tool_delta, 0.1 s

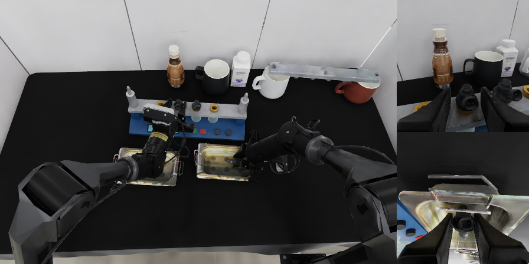R 128 726 309, -47 88 10, -10 5 -99, 27. L -51 651 458, 29 15 95, 96 -1 -29, 38. Camera 755, 1 87 49, 100 -2 0

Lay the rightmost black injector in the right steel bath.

R506502507500501500473 L493500503499498501501
